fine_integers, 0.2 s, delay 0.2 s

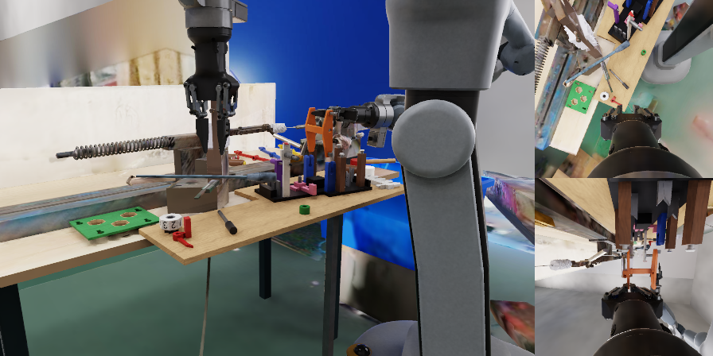R 308 -84 208, 57 81 8, -82 58 0, 7. L 325 348 185, 0 0 -100, -100 0 0, 31. Camera -71 926 307, 44 -86 -25, -89 -45 0
30761,-8371,20803,-7099,13704,7673,693,32462,34788,18517,-22221,22205,50,3120

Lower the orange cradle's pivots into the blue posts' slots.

30806,-8411,20045,-7142,13724,7663,0,32469,34768,18525,-22217,22201,42,3152
